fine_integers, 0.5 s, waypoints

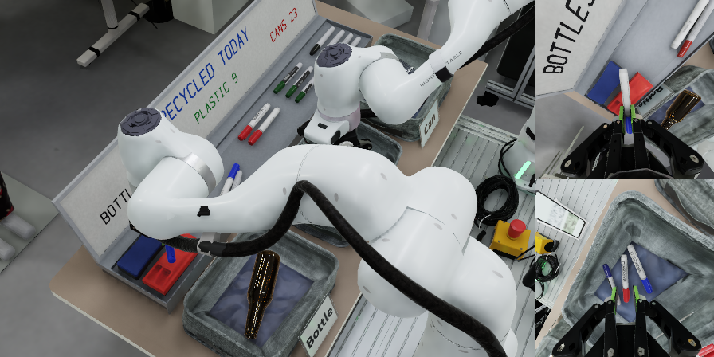R 377 22 74, -19 1 -98, 77 62 -14, 35. L 596 403 140, 0 1 -100, -71 -70 -1, 14. Camera 98 865 1199, 30 -52 -80, -86 -51 1
37678,2184,7358,-12925,-26649,1079,3498,59567,40308,13958,-28938,12038,50,1394

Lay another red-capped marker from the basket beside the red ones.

36831,2270,2306,-12923,-26670,1101,3494,59569,40303,13959,-28953,12031,35,0
